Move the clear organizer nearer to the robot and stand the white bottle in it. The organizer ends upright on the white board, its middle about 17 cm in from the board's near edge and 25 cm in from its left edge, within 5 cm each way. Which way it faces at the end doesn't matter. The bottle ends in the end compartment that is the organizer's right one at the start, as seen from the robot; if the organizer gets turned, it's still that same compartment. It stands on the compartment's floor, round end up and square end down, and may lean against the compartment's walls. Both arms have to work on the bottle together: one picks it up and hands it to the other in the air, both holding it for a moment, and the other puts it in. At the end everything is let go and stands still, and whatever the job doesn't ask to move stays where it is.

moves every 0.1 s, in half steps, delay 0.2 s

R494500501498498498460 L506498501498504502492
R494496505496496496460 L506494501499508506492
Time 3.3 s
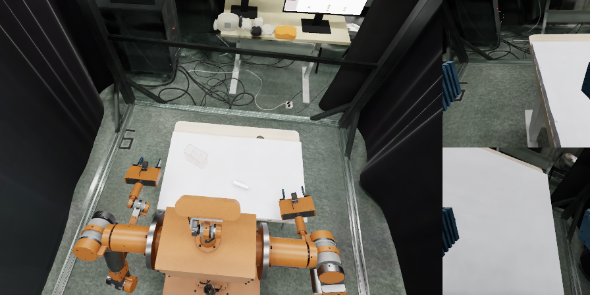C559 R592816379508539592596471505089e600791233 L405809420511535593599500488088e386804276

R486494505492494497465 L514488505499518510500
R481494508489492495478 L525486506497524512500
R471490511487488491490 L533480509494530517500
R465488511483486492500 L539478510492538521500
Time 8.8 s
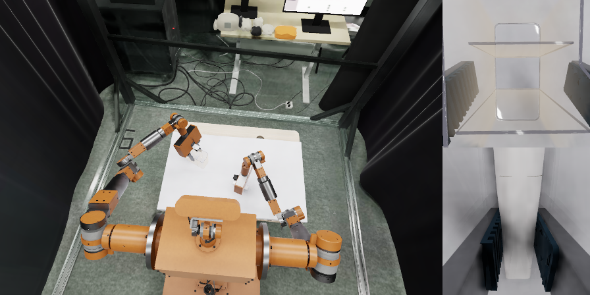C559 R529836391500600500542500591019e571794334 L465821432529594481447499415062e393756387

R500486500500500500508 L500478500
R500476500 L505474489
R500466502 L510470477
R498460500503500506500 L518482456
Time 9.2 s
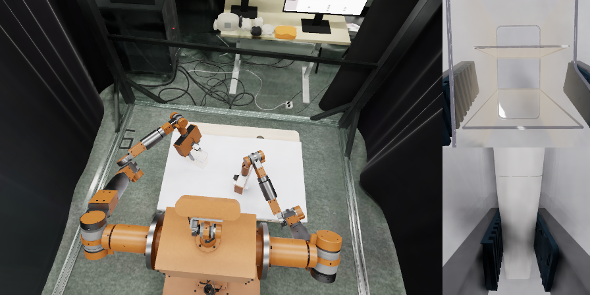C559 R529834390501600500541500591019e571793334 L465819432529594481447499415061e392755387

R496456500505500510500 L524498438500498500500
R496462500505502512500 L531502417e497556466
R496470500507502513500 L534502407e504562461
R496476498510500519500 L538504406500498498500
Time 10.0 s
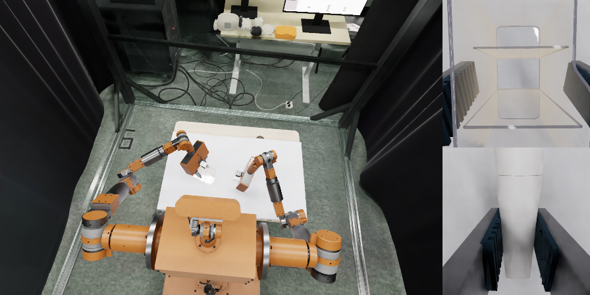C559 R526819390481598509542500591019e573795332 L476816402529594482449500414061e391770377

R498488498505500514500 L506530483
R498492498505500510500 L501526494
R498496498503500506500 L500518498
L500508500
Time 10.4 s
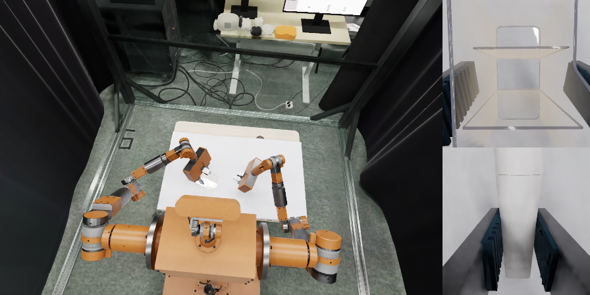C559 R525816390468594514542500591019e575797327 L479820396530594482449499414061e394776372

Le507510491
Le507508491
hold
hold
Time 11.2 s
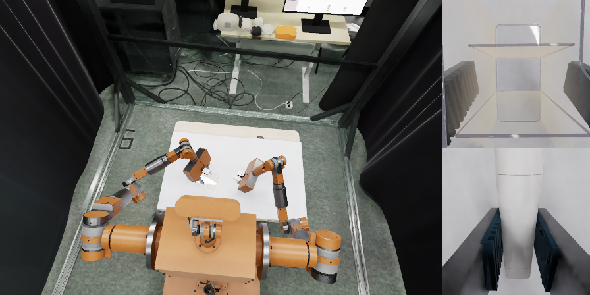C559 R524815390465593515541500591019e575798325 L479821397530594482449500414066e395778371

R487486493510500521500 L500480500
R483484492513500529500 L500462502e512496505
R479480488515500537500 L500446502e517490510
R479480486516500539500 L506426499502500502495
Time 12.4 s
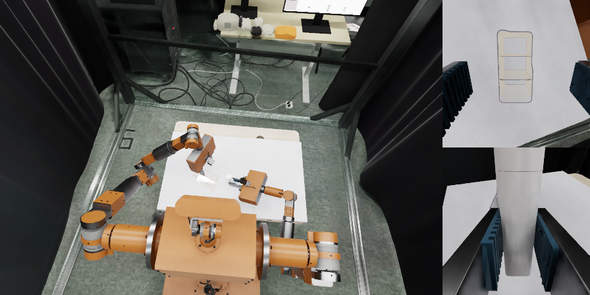C559 R510802384414532539541499591019e571807283 L483782394514599491450499413070e414758384

R479492488510500525500 L578478455509500513495
R485494491506500518500 L574488455507502511495
R491498495503500512500 L565496460505502508495e581490466
R496498498503500506500 L548510472505502506495e559508466
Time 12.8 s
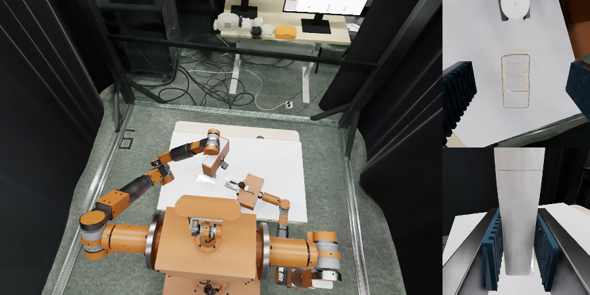C559 R505799381409509541541500591019e564806275 L497775386504600497450499413064e433750382

L536524477502502504495
L519524486500502502495
L506522495500500502495
L500512500500500500495
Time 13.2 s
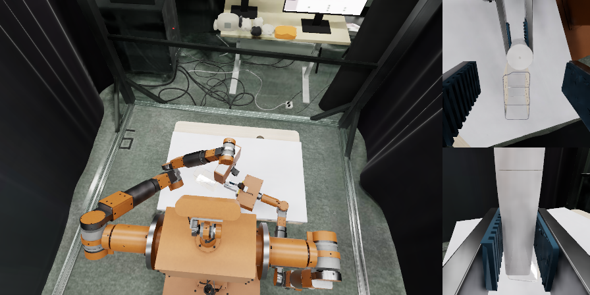C559 R504799381409505541541500591019e562806274 L506778380499600500449500414058e444750377

L500502500500500500495e505510491
L500500500500500500495e507508491
L500500498500500500495
L500500500500500500495
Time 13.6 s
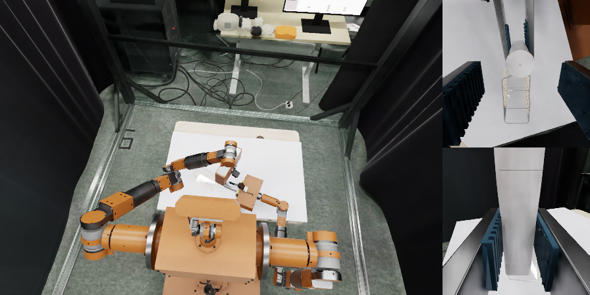C559 R504799381409505541541500591019e562806274 L506781380498600500450500414052e444752376

L500500500500502500495
L500498500500500500495
L500500500500500500495
hold
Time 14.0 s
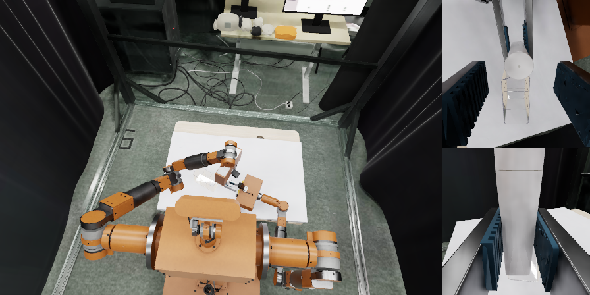C559 R504799381409505541541500591019e562806274 L506781380499600500449499414046e445752375

hold
hold
L502510502
L504522502
L502536502
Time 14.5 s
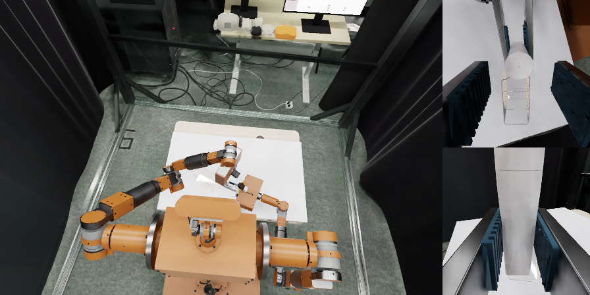C559 R504799381409505541541500591019e562806274 L507781380499600500449500414043e445753375

L500546500e496538478
L498538500500500500495e502538476
L500530496498500500495
L500514498500500500495
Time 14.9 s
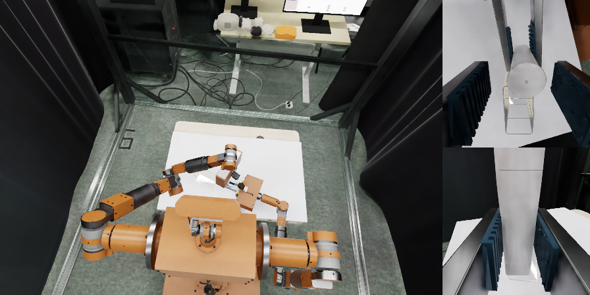C559 R504799381409505541541500591019e562806274 L507788381499600501449500414042e444757373

L500504500500500500495
L500500500500500500495
L500500500500500500495
L500502500500500500495
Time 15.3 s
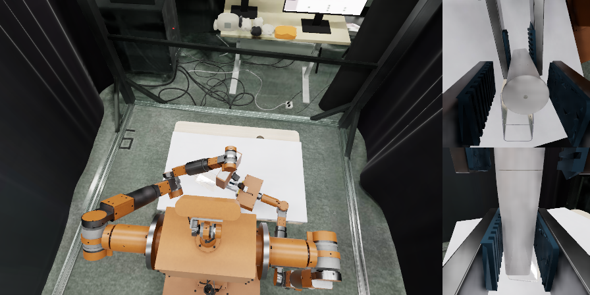C559 R504799381409505541541500591019e562806274 L507791380499600500449500414036e444760372

L500500500500500500495
L500500500500500500495
L500500500500500500495
L500500498500500500495
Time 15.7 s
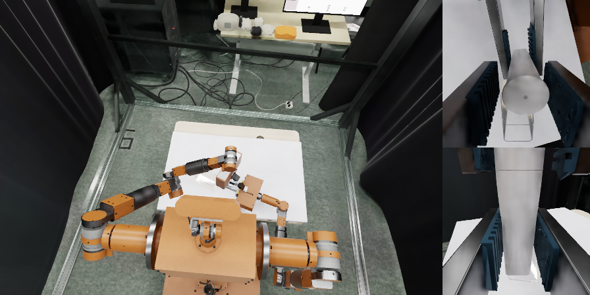C559 R504799381409505541541500591019e562806274 L507791380499600500449500414030e444760371

L500500500500500500495
L500500500500500500495
L500500500500500500495
L500500500500500500495
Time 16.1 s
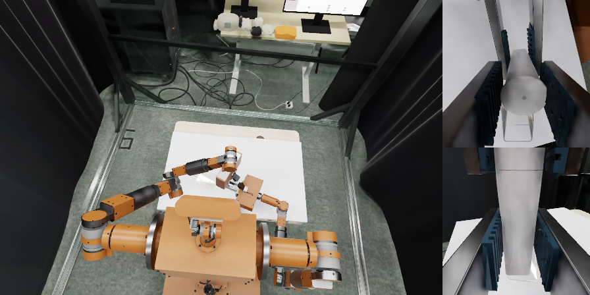C559 R505799381409505541541500591019e562806274 L507791380499600500449500414024e444760371

L500500500500500500495
L500500500500500500495
L500500500500500500495
L500500500500500500495
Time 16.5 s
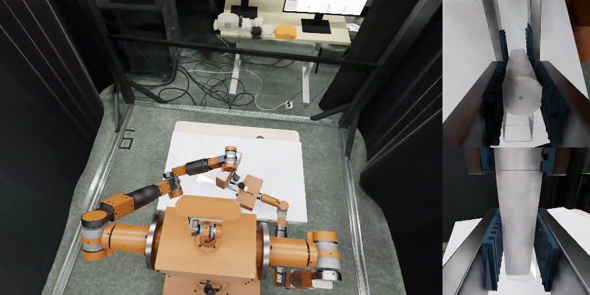C559 R505799381409505542542500591019e562806274 L507791380499600500449500414020e444760371

R500500498500500500529 L500500500500500500508
R502500500500500500529
R500500500500500500520
R500500500500500500507 Le511512485
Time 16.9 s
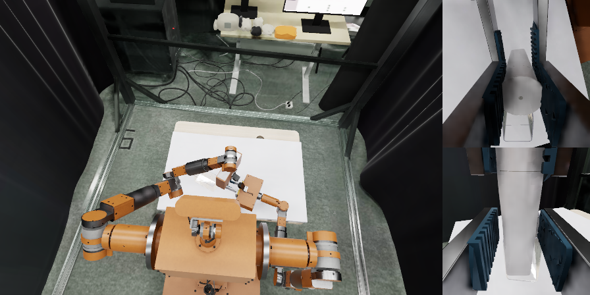C559 R505799381409505541541500591034e562806273 L507791380499600500449500414020e444760371

R512500495 L490500505e505516486
R523502490 L481500508
R544500480 L462500524
R564500470 L447500531
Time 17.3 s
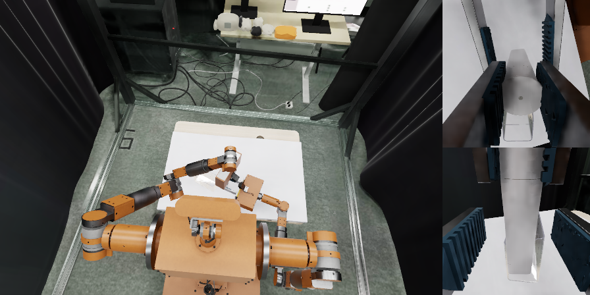C559 R506798380409504541541500591048e563806273 L506791381499600500449500414020e443762370

R568504470 L437502536
R568504470 L431502540e460524502
R550502477 L447512531e471528493
R533502487 L466526519
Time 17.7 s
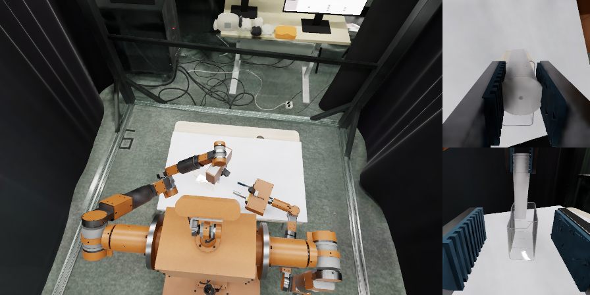C559 R519798374409504541541500591048e570806268 L494791387499600500449500414020e435764373

R516502495 L481528510
R504502498 L492526503
L496516500
L498504500e511510487
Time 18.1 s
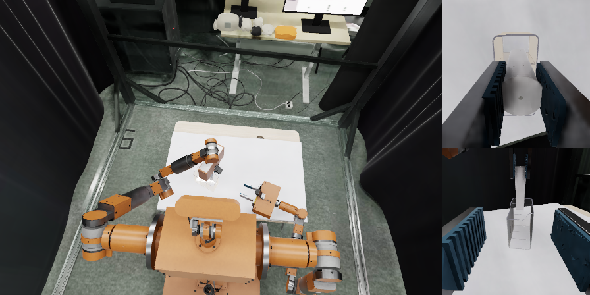C559 R525799372409504542542500591048e574806266 L488795391499600500450499414020e430768373

Le511508487
hold
hold
hold
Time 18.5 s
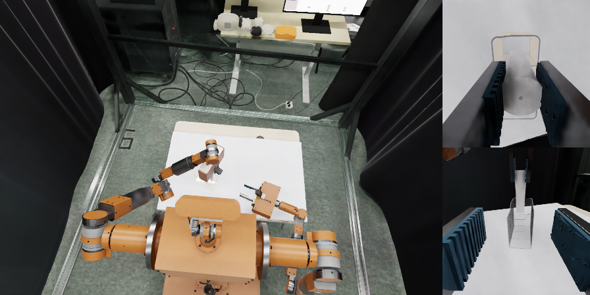C559 R525799372409504542542500591048e574806266 L488797391499600500449500414020e430770371

L500514504
L505526510498500498500
L503546506
L498564500
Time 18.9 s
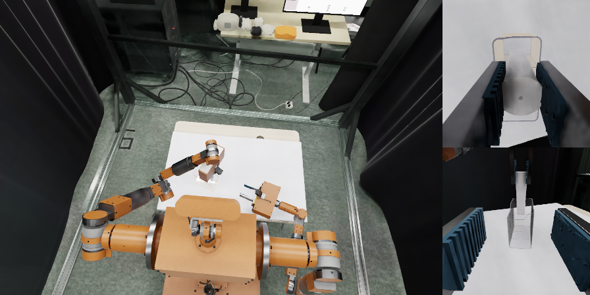C559 R525799372409504542542500591048e574806266 L488798392500600500449500414020e430771370

L496570498e493540465
L496570498e496540460
L499556494
L498536496
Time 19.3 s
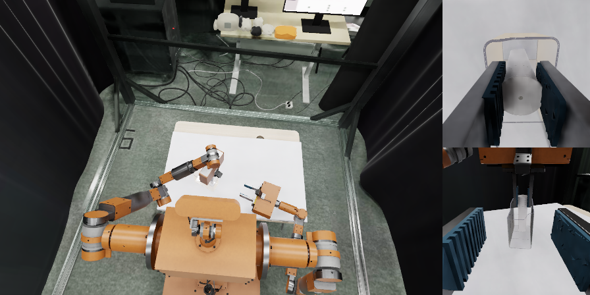C559 R525799372409504542542500591048e574806266 L488811393500600500449500414020e427776366

L498526498
L498520500e510516477
L498510500e512512481
L502504496
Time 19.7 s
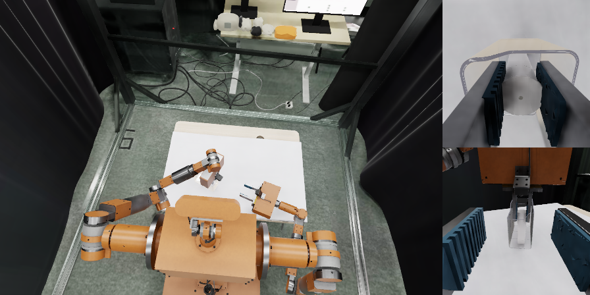C559 R525799372409504542542500591048e574806266 L488819392500600499449500414020e426780363

L500502500
hold
hold
L500500500500500500514
L500500500500500500513
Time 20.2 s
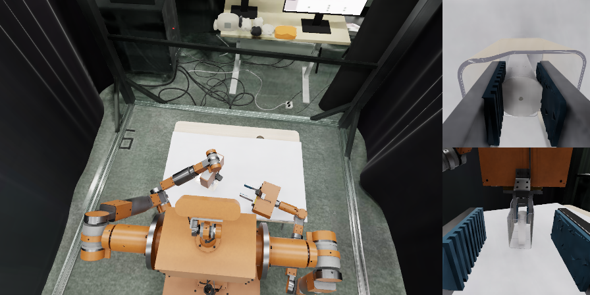C559 R525799372409504542542500591048e574806266 L489819392501600499449500414020e427781361

L500500500500500500505
hold
L500486500e519504486
L500476500e523500488
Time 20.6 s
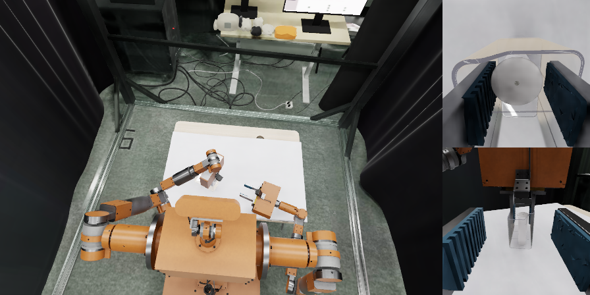C559 R525799372409504542542500591048e574806266 L488820392501600499449500414033e427782361

L502462498
L502446500
L497434506
L487426511
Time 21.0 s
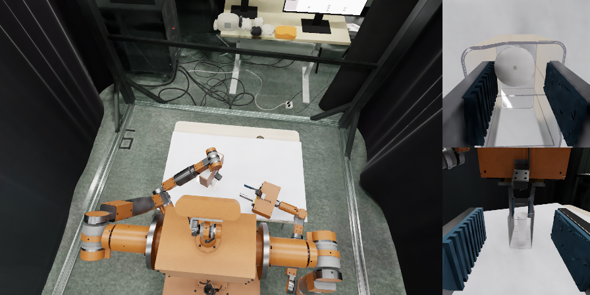C559 R525799372409504542542500591048e574806266 L488814392499600499449499414033e430781360

L474436519
L464452525
L470468521
L479482516
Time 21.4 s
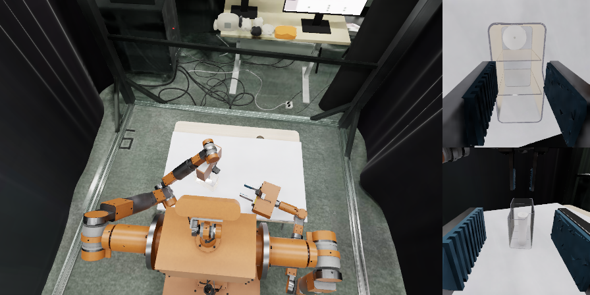C559 R525799372409504542542500591048e574806266 L484800395500600499449499414033e432776364

L489492509
L498498502
hold
hold
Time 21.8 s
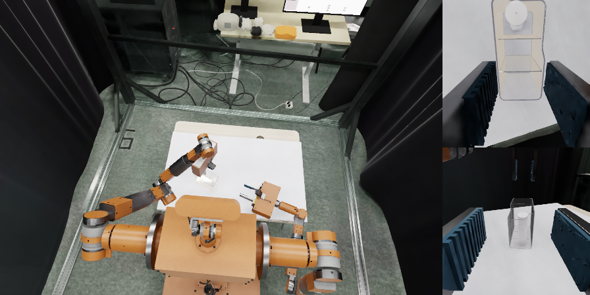C559 R525799372409504542542500591048e574806266 L480797397500600499449499414033e430774367

hold
hold
hold
hold
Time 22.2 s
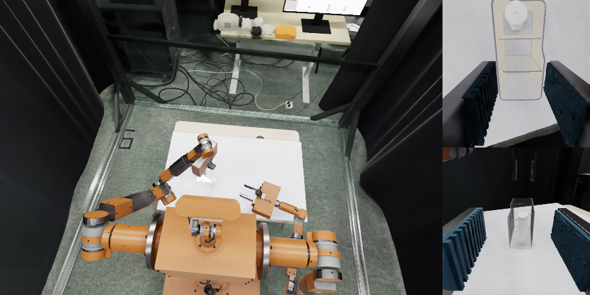C559 R525799372409504542542500591048e574806266 L480797397500600499449499414033e430774367

hold
hold
hold
hold
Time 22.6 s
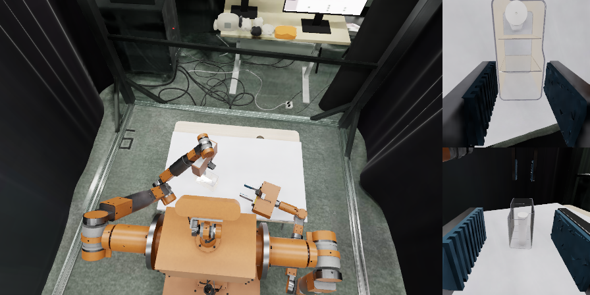C559 R525799372409504542542500591048e574806266 L480797397500600499449499414033e430774367

hold
hold
hold
hold
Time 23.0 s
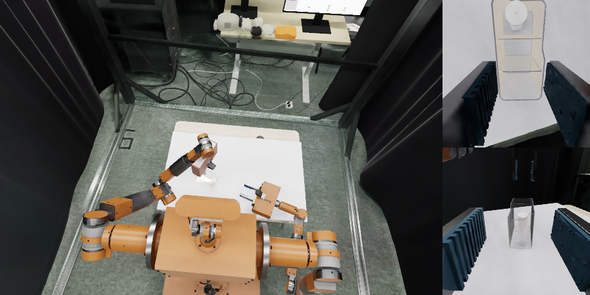C559 R525799372409504542542500591048e574806266 L480797397500600499449499414033e430774367

done
